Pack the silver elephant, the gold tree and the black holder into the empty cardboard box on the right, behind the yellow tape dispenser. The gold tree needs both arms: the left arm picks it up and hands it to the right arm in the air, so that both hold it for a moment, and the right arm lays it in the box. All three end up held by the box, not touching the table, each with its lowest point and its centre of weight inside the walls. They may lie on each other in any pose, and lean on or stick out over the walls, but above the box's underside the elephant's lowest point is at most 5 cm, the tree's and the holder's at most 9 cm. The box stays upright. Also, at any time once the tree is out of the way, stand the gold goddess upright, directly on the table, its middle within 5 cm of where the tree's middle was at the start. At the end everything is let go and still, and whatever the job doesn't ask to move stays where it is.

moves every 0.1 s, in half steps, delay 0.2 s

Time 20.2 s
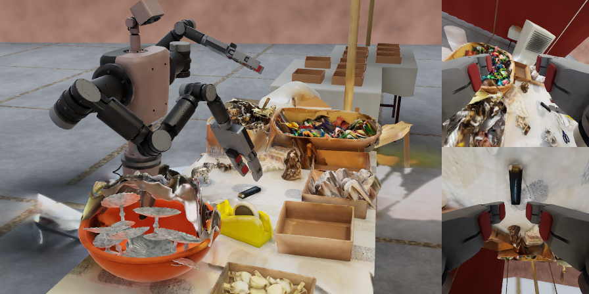C519 R529685693537586534432500573065e450628628 L543603807586537466478467408106e420604873

R492506493
R494504494500498500518
R494504494500498500518
R494504494500498500506
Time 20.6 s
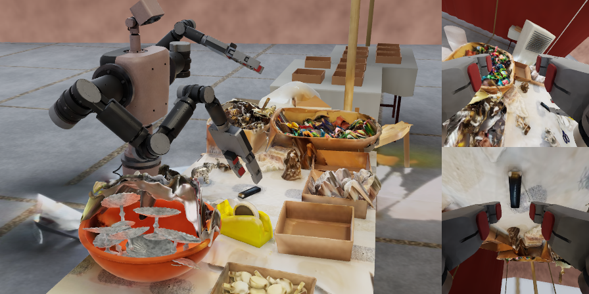C519 R527686692537586534432500573082e449630627 L543603807586537466478467408106e420604873

R495504496
R495504496
R495504496
R496504497
